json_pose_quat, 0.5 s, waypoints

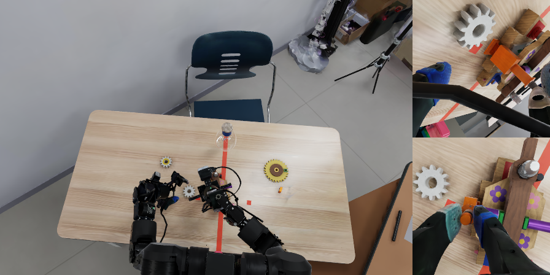R 313 70 103, 46 23 -86, 44 -90 -1, 10. L 300 165 73, 29 -61 -74, 66 -43 62, 80. Camera -28 50 1249, 44 3 -90, 9 -100 1
{"right": {"position": [0.313, 0.070, 0.103], "rotation": [0.063, -0.940, -0.216, -0.258], "gripper": 0.010}, "left": {"position": [0.300, 0.165, 0.073], "rotation": [0.362, 0.845, 0.393, 0.006], "gripper": 0.080}}

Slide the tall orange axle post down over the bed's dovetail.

{"right": {"position": [0.312, 0.069, 0.090], "rotation": [0.067, -0.941, -0.212, -0.253], "gripper": 0.000}, "left": {"rotation": [0.363, 0.845, 0.393, 0.006]}}
